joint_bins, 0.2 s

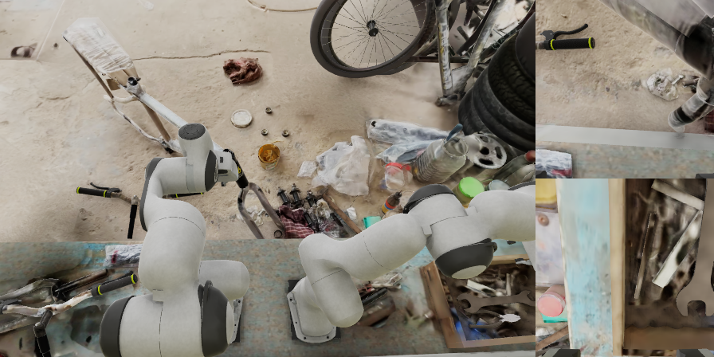R joints -71 33 -17 -82 10 92 44, 82 -798 413, 0 36 -93, -100 -4 -1, 49. L joints 1 -38 1 -160 -1 120 45, 324 181 453, -2 -2 -100, 4 -100 2, 78. Camera -175 16 1390, 48 -3 -88, -3 -100 2

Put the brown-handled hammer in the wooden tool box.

127 128 129 128 127 128 128 159 128 128 128 128 128 128 128 255
